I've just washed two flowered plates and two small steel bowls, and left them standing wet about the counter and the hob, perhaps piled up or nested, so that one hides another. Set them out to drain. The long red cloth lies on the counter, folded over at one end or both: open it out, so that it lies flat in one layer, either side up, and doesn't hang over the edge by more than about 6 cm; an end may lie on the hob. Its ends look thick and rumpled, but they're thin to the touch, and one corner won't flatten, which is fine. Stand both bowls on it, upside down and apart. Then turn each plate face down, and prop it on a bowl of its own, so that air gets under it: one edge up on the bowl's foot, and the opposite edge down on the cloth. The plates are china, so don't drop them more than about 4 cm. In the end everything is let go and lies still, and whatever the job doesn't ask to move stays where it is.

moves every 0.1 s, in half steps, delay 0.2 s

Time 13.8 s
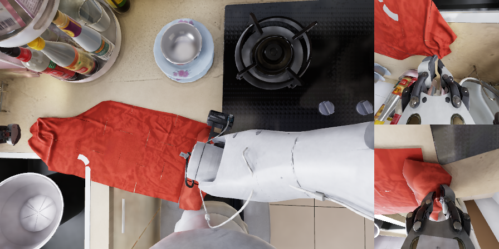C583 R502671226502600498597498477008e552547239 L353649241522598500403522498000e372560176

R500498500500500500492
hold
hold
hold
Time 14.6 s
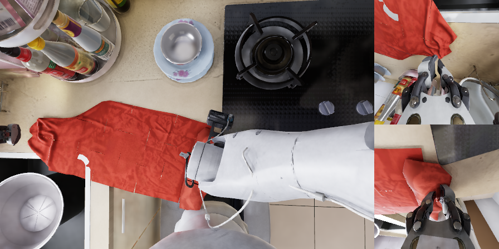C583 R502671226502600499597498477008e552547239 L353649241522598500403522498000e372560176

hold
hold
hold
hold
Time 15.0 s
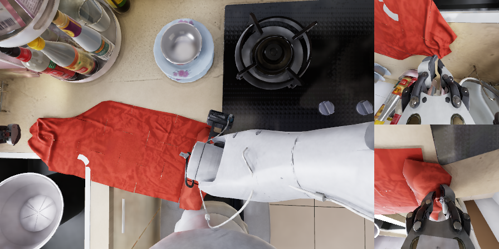C583 R502671226502600499597498477008e552546238 L353649241522598500403522498000e372560176

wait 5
L494518499501502508540
L488536499502504516540
L478562494499508526531
L471578493501512534511
L486562495500510524500e501502512
L497538492499506512500e501494512
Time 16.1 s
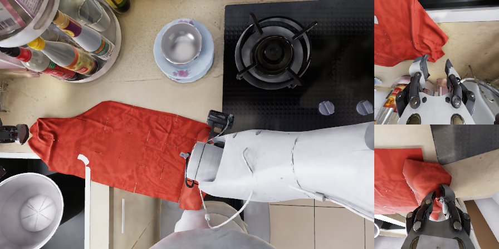C583 R502671226502600499597498477008e552546238 L348657241506600501400506502038e372560176

L490524497499504510500
L490526495499504510500
L494516495499504506500
L499506494
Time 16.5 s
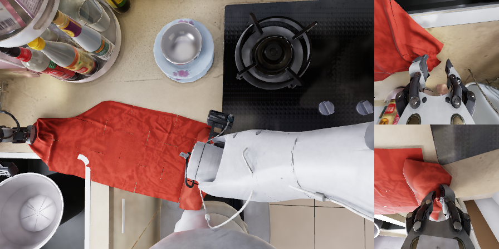C583 R502671226502600499597498477008e552546238 L346665241496600502400496505039e373560179

hold
hold
hold
L502504502
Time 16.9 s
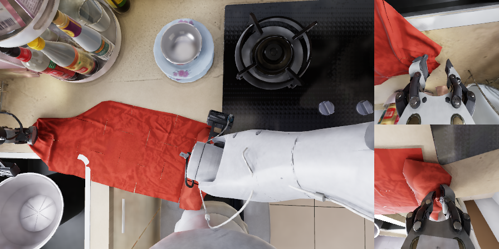C583 R502671226502600499597498477008e552546238 L346666240494600501400494507039e373559180

L500508500
L500510500
L498510500e506486521
L498506500e507478527
L496506498
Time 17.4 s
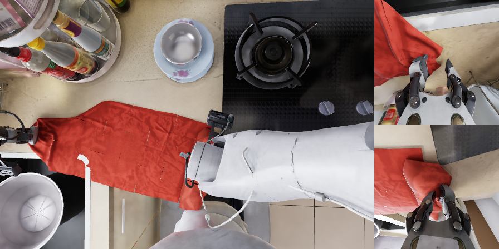C583 R502671226502600499597498477008e552546238 L346668240495600502400495507039e373559181

L498508498
L498510500e508486523
L498510498e511478531
L496506496
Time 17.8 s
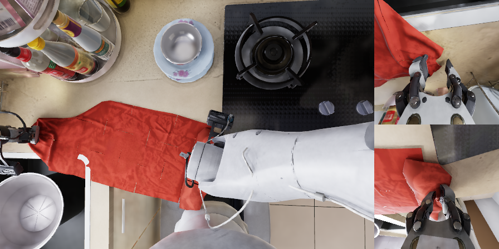C583 R502671226502600499597498477008e552546238 L346669241495600502400495507039e374557184

L496508496
L500500500
hold
hold
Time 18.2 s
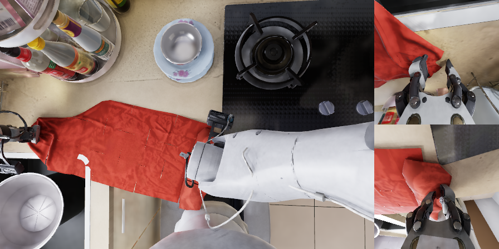C583 R502671226502600499597498477008e552546238 L346670241494600502400494507040e375554188

hold
L500500498500500500460
L500498500500500500460
L496496500500500500473e508484517
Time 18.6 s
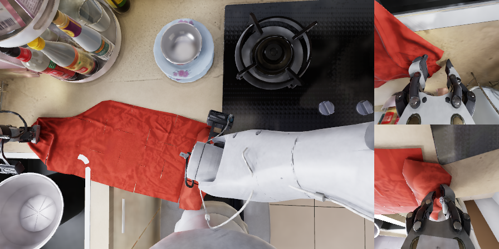C583 R502671226502600499597498477008e552546238 L346670241495600502400494507033e375554188

L498498500500500500492e508486517
L496500496498500502493
L498502498500500500493
hold
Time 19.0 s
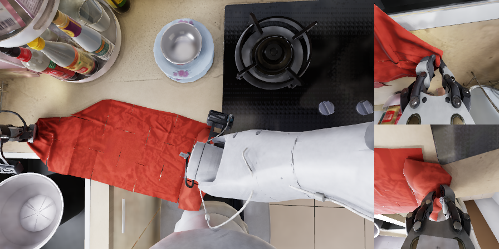C583 R502671226502600499597498477008e552546238 L346669241495600502400494507008e376552190

hold
hold
hold
hold
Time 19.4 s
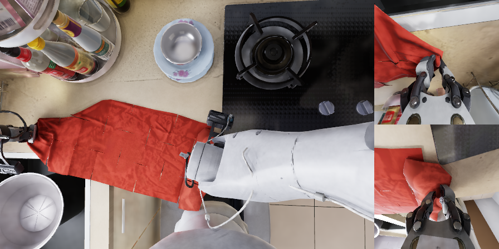C583 R502671226502600499597498477008e552546238 L346669241495600502400495507008e376552190

R500494502 L500496500
R500488504 L500492500
R499480512 L500488502e516474526
R498476518500496500492 L500484504e521468534
R501480532 L500486502498498502493
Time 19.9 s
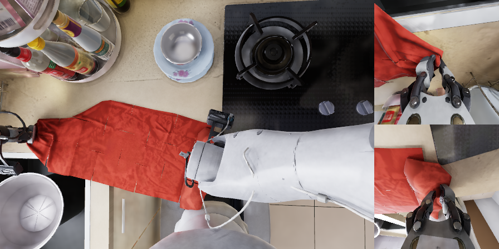C583 R502669226502600498597498477008e553546238 L346669241495600502400495507008e376552190

R504486543502494500492 L506494501
R511494551502494500493 L514496505500496500493
R517498554502494502492 L517498508e514484523
R523500556500494502493 L521498510500496500493e517482528
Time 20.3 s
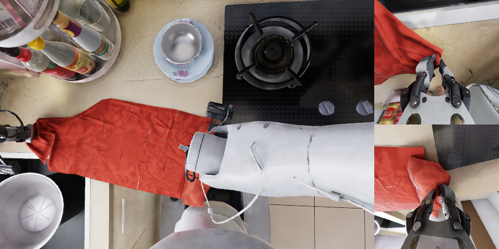C583 R503666232502600498598497481008e556544238 L347667241495600502400495505008e379547195

R525500557500494500492 L522498504
R526500559500494500492e504492496 L528500505498496500493
R527502557500494500492e499488494 L529498509
R529500557504494498492 L529498511500496500493
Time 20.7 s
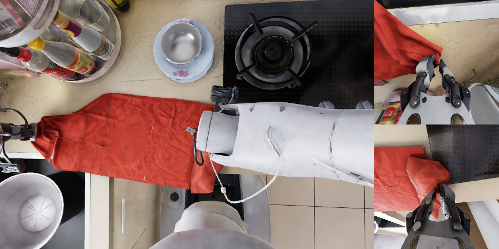C583 R507666243501600498599498487008e561545239 L351667242495600501400495502008e381545198

R527500551502494498492 L527498509
R524500541 L525498508
R521502536502498500492 L522500506500498500493
R514506521e494496497 L516502504
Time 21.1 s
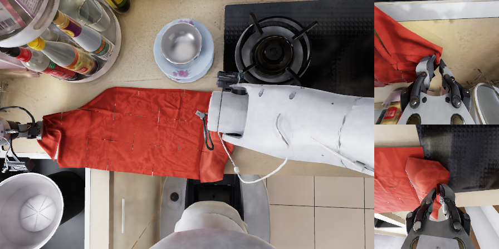C583 R513666252502600499600498492008e561543238 L356667244495600501400495500008e382544199

R511506513e488494497 L510504503
R507502507 L504502502
R504500504
hold
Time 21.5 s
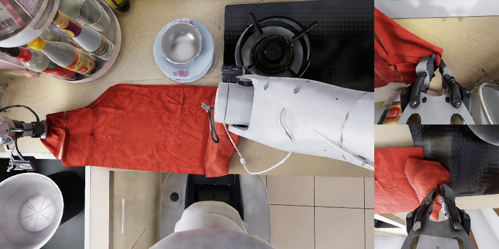C583 R515667256502600499600498493008e561543238 L359667244495600501400495499008e382544199

hold
hold
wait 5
R500500500500500500527 L500500500500500500528
R500500500500500500527 L500500500500500500528
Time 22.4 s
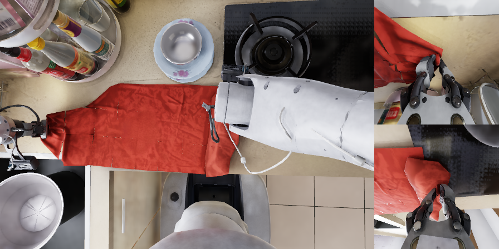C583 R515667256502600499600498493008e561543238 L359667245495600501400495499008e382544199

R500500500500500500522 L502500500500500500521
R498500500500500500506 L502500500500500500505
hold
hold
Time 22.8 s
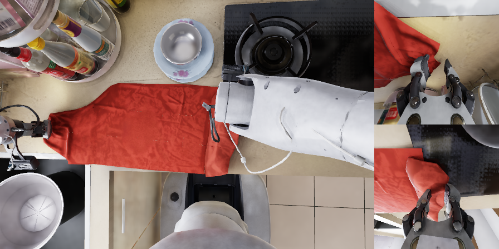C583 R516667256502600499600498493033e561543238 L359667245494600501400494499034e382544199

hold
R502488498 L500482500
R504478498 L498466500
R510454499 L502434504500502500505
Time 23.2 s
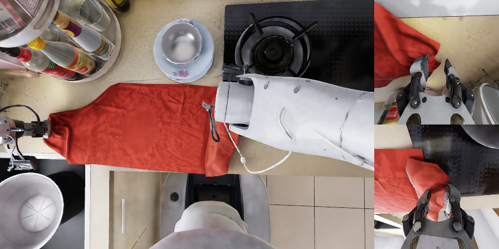C583 R516667256502600499600498493034e561542237 L359667244494600501400495499034e382543199

R514438499 L506410505500506500505
R512446503 L547420529500524502500
R510462503 L590442547498542502500
R506482499 L625462556496550498500
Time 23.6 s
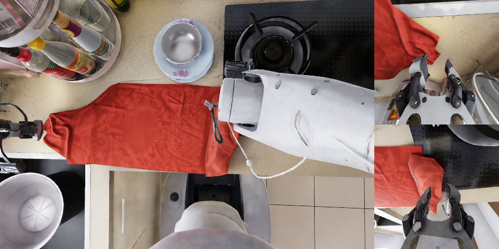C583 R518658256502600499600498492034e564537234 L361654245494600500400494503038e386535197

R502492500e487486489 L627472559498548498500
Re483488490 L631480555500548498500e548474545
L632480551500548498500e554474547
L634480551500548498500
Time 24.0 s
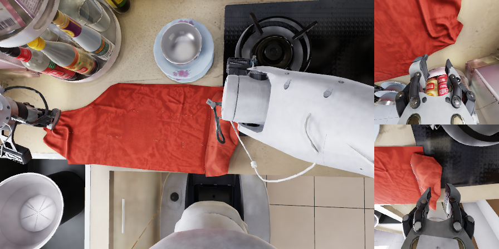C583 R518654256502600499600498492034e564533232 L383646256495600500406495535038e394528202

L634480551502546498500
L634480549504546496500
L634478547504548496500
L634476545506548499500
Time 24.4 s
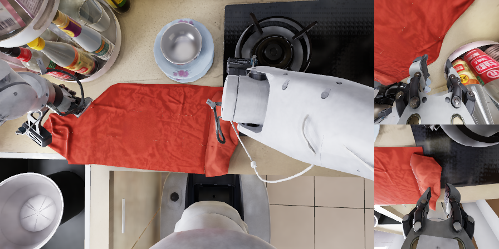C583 R518654256502600500600498492034e563532232 L409642267497600503423496564038e404524210

Re486494495 L636476547508546499500
Re486492495 L636476545508546501500e577488536
L636474545508546501500e583490534
L636474543510546503500
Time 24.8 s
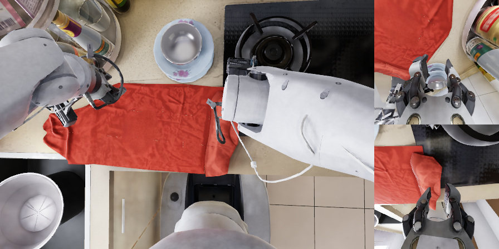C583 R518654256502600499600498492034e562532231 L436637276499600508448493585038e415522217

L634474543510546503500
L627482538508544505500
L619488538510542505500
L582504526508532505500e573506513
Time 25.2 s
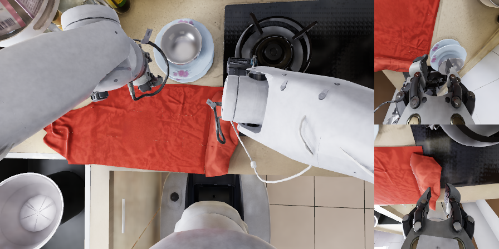C583 R519654256502600499600498493034e562532231 L463632285500599513478487597038e431521223

L549516517506522505500e562504508
L513512509502510504500
L504504502
hold
